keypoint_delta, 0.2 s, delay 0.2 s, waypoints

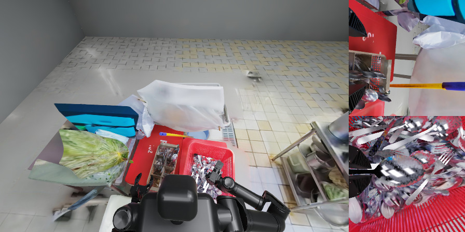R 253 1180 290, 5 100 9, 81 1 -59, 9. L -227 1054 311, 17 25 95, 99 -5 -16, 76. Camera 1337, -2 77 63, 100 2 0

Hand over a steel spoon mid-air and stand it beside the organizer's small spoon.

R472411479483490537473494559 L491471497501500487569522488
